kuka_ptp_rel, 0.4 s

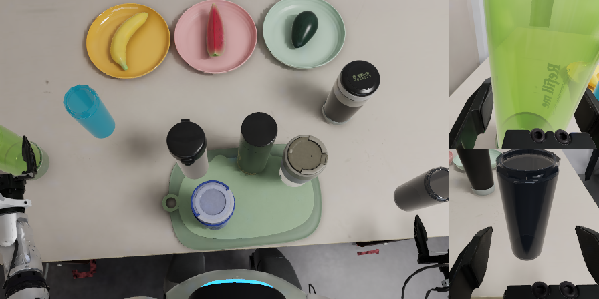R joints 58 -66 -11 11 84 -36 42, 165 -392 120, 98 6 -21, 6 -100 0, 82. L joints 15 69 -1 23 -78 -25 -14, 306 428 157, 98 19 3, 19 -98 1, 72. Camera 76 16 939, 27 0 -96, -1 -100 0

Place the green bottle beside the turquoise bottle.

R: GRIP(82.2)
L: PTP_REL {A1 -25.33, A2 -7.02, A3 -9.96, A4 12.40, A5 9.21, A6 7.19, A7 4.23}
L: GRIP(31.1)
